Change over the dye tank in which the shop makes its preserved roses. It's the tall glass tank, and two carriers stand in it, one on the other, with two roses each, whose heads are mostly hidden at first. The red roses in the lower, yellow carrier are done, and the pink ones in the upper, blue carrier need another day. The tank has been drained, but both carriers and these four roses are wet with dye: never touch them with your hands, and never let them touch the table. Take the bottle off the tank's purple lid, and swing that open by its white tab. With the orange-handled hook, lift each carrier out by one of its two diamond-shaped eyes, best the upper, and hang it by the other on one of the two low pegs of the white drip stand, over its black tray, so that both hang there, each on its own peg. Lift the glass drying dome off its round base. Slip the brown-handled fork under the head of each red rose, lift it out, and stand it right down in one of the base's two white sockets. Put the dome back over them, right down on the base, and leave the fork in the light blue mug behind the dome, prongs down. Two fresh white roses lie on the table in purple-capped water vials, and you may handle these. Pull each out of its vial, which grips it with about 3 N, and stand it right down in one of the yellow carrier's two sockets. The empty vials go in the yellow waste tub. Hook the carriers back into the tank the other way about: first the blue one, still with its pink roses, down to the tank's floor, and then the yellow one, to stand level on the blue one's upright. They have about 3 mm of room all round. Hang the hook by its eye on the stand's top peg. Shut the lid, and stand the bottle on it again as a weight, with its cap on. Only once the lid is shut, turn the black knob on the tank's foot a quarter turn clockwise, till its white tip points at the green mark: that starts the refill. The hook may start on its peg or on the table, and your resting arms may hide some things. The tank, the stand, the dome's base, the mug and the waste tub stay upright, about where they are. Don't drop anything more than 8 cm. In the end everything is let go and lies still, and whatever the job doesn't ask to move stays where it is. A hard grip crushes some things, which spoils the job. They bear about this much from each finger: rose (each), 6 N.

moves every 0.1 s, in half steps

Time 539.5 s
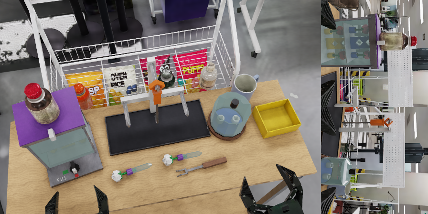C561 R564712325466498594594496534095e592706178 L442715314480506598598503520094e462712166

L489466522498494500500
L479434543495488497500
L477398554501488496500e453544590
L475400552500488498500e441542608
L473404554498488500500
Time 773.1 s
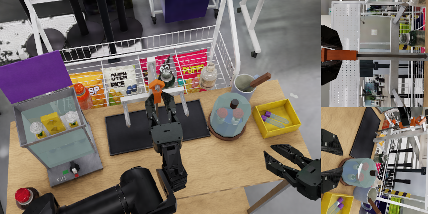C561 R574712333450549571582500557026e633703217 L497698371482509598402501482021e434686265

L500502500500500500530
L500502498500500500524
L500504498500500500510
hold
hold
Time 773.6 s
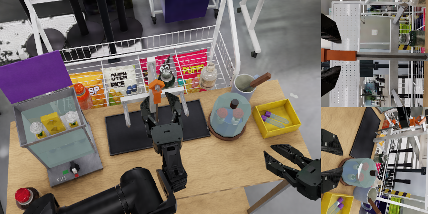C561 R574712333450549571582500557026e633703217 L497698371482508598402501482048e434687265

hold
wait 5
L504496472
L508492442
L517492426
L516494452
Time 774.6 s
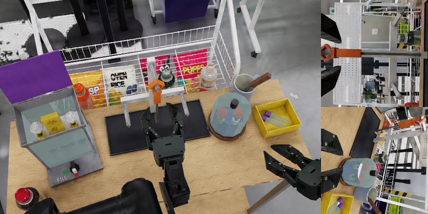C561 R574712333450549571582500557026e633703217 L498697361481509598402501481048e430686263

L489480465494500499494
L457462461490496498494
L432434474491496496500
L418428489489498496500
L406420499489496496500
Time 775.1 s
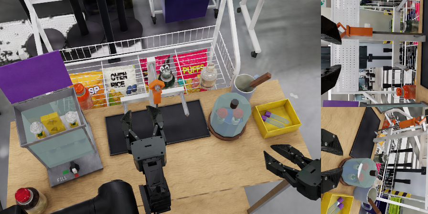C561 R574712333450549571582500557026e633703217 L482688355478521595403501477043e418678257

L409420498489496496500
L406420501489496496500
L405424503489496496500
L417436507490496498500
L431448510492496498500
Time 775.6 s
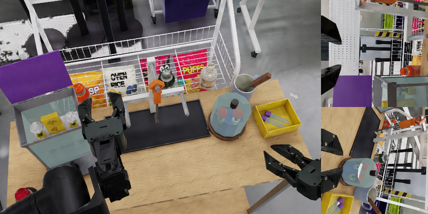C561 R574712333450549571582500557026e633703217 L459673355476534591404502474043e406663248

L434458511492496498500
L456468507
L455470511496496499500
L446472513493496496500
L429460518495494497500
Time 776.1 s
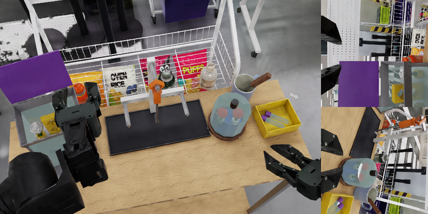C561 R574712333450549571582500557026e633703217 L446667358474541588404502471043e403656245

L452472513
L452474513494498499500
L446474515490498498500
L426460522493494496500
L452474515495496497500
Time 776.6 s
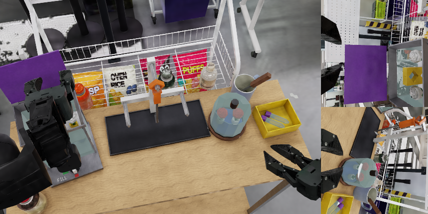C561 R574712333450549571582500557026e633703217 L432661362472547584405501468043e402651244

L452474517494496499500
L449478520492498498500
L439474520493496496500
L458480514495498497500
L472492519496498499500
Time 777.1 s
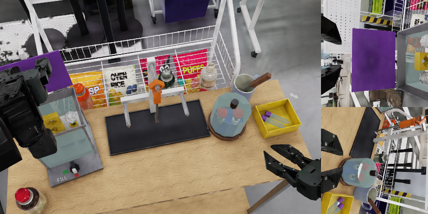C561 R574712333450549571582500557026e633703217 L420657366471553580406501466043e403646246

L479504522496498499500
L482506519496498499500
L483502515496498499500
L487500514
L489498512498500498500
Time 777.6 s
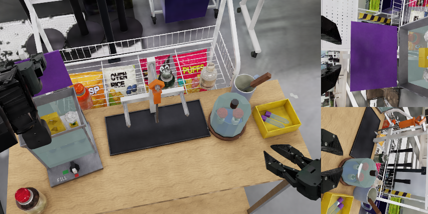C561 R574712333450549571582500557026e633703217 L416659370471556578407500465043e405645250

L492500511
L492498511498498500500
L492500511
L494498507
L496498501
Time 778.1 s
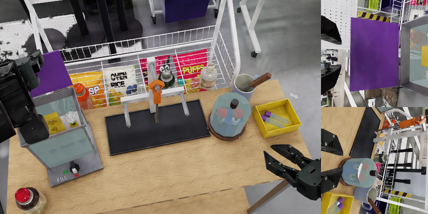C561 R574712333450549571582500557026e633703217 L414660373470557577407500464043e407644251

hold
L500496500
L500496500
L500496500
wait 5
L495510513
L491516523
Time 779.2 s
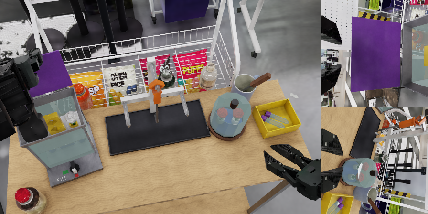C561 R574712333450549571582500557026e633703217 L414660374470556577407500464043e407644252

L493522523
L495516513
L496514511
L497512514
L498514512
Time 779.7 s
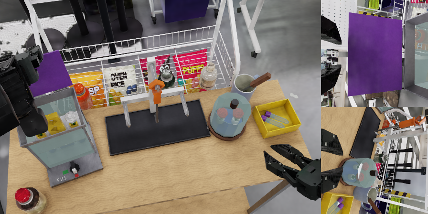C561 R574712333450549571582500557026e633703217 L412663378470556577407500464043e409645254

L498514512
L496514511
L498514512
L498512510
L501510504498502500466
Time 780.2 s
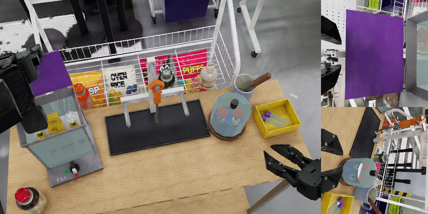C561 R574712333450549571582500557026e633703217 L411665381470557577407500464039e410645256

L500508500498502500466
L500504500498500500474
L500500500500500500491
hold
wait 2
L498500500500498500505
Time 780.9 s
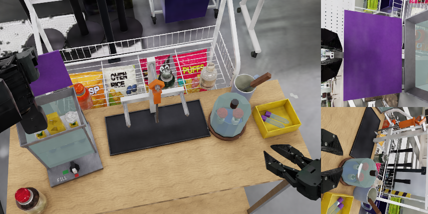C561 R574712333450549571582500557026e633703217 L411665381471557577406500465012e410645256

hold
hold
hold
hold
L507496477506500501500
L516492452511500504500
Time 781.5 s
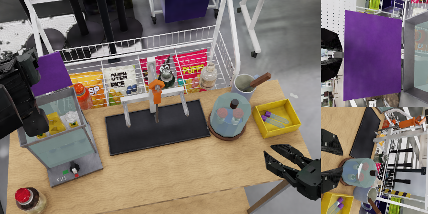C561 R574712333450549571582500557026e633703217 L412664378471555578407501464012e408646253

L522496441513500507500
L522502441511500506500
L523510439509500506500
L523516439509500506500
L522524441511502506500
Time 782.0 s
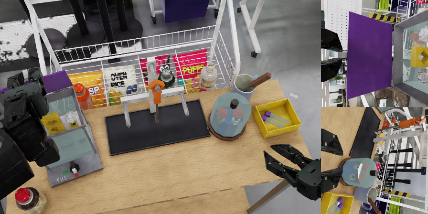C561 R574712333450549571582500557026e633703217 L418664363468543584407501464012e399652238

L522530441509502506500
L522538443507500506500
L519542445509500506500
L519550449509500504500
L518556451507500504500
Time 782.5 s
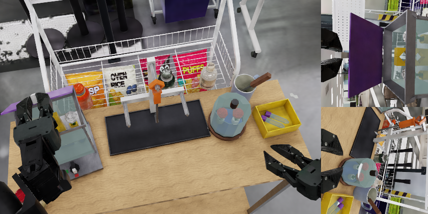C561 R574712333450549571582500557026e633703217 L423670351466531589407501464012e395656224

L516562454505500505500
L515568456505500505500
L514574462505500503500
L511578466505500503500
L507560477
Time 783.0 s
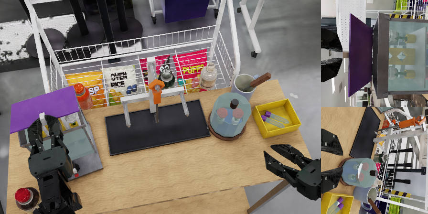C561 R574712333450549571582500557026e633703217 L426681342465520592407501464012e394659217

L504558482496500501500
L502546488504500503500
L503552486
L502540492
L499530496500500500500
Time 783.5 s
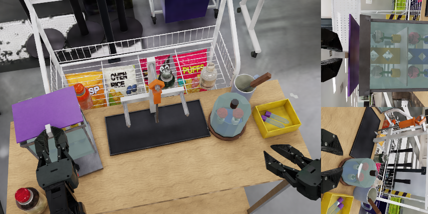C561 R574712333450549571582500557026e633703217 L427689339465517592407501464012e395662216

L498528498504500501500
L499530496
L498526498
L498522498500500502500
L498526498
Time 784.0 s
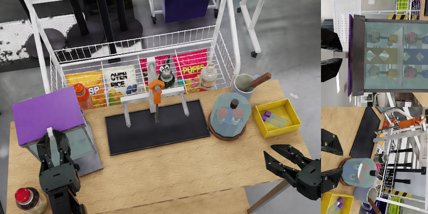C561 R574712333450549571582500557026e633703217 L428693339465514593406501465012e395664216

L498528498500500500500
L498524498
L498520500
L498520500
L498520500496500501531
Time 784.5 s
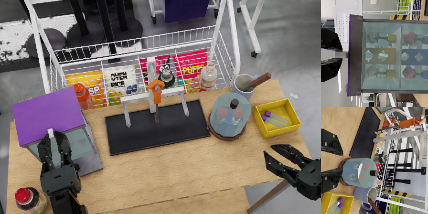C561 R574712333450549571582500557026e633703217 L427695338465512593407501464015e395665216

L498520500496500501531
L502510498498500500524
L504502501500500500509
hold
hold
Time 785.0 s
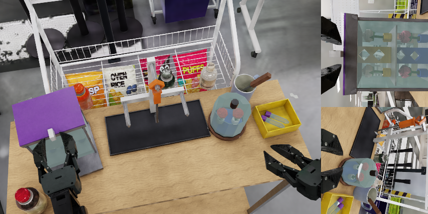C561 R574712333450549571582500557026e633703217 L427697338464513592407500464041e395666216

hold
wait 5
L508498471498500500540
L514498442498500500540
L520498431498502498540
L501512435493504494526
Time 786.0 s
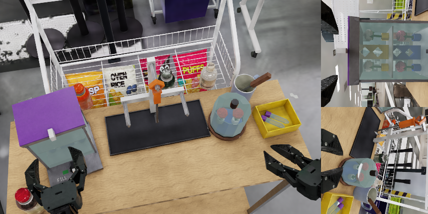C561 R574712333450549571582500557026e633703217 L428697328465515592407500464084e394662210

L479524441491504496515
L469528443489502496507
L484518466493500496500
L482518468495500497500
L470526457491502494500
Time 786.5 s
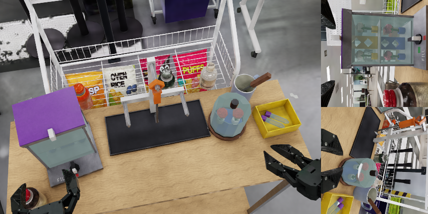C561 R574712333450549571582500557026e633703217 L422703316466523591406500465095e394653198

L460534447489502496500
L477520465493502496500
L479526465491500496500
L472532459491502496500
L465544452489502496500
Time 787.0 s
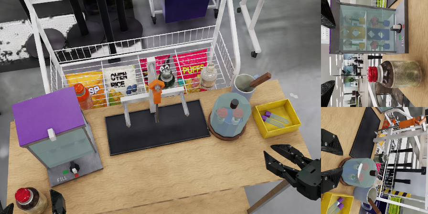C561 R574712333450549571582500557026e633703217 L414711305469532590405500467095e396643189

L475528470493500496500
L480534478493500496500
L479548475491502496500
L470558467486500497500
L479534481492498498500
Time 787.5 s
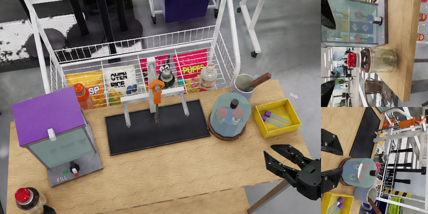C561 R574712333450549571582500557026e633703217 L408722299471541587405500468095e397641187

L488528489496500499500
L493534493495500497500
L491536492495500497500
L495526495496502497500
L495522495
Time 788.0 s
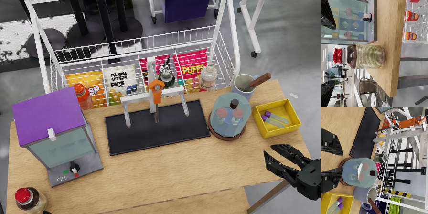C561 R574712333450549571582500557026e633703217 L407730297472545585405500469095e397642188

L495516497498500500500
L496514497
L496514497496500499500
L499514496
L498512498
